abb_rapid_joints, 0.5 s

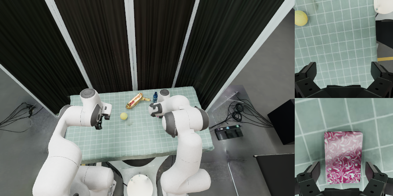R joints 6 31 3 -123 -4 154 62, 554 -161 19, 0 0 -100, -100 9 0, 70. L joints 0 -40 -1 -154 1 113 45, 330 248 317, 0 2 -100, -100 2 0, 85. Camera -82 -40 1265, 54 0 -84, 3 -100 2
T_ROB_R: MoveAbsJ [5.9,30.6,3.1,-123.4,-3.6,153.8,61.8], vmax, fine, tool0;
T_ROB_R: g_MoveTo 69.8;
T_ROB_L: MoveAbsJ [0.1,-40.4,-0.9,-153.7,0.7,113.0,45.0], vmax, fine, tool0;
T_ROB_L: g_MoveTo 84.9;

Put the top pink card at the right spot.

T_ROB_R: MoveAbsJ [6.1,30.4,2.9,-123.7,-3.6,153.9,61.7], vmax, fine, tool0;
T_ROB_R: g_MoveTo 42.0;
